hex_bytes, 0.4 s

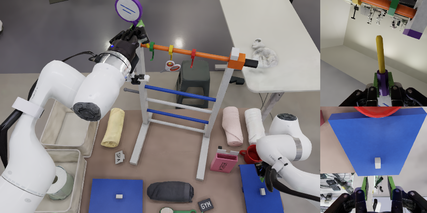R 475 1100 332, 1 92 -40, 100 1 5, 42. L -71 501 630, 31 4 95, -87 42 26, 19. Camera 1233, 0 84 55, 100 0 0

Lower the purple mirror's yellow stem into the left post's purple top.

7F67E28018187FC7F084A73A86D9B378D796B2AFFF
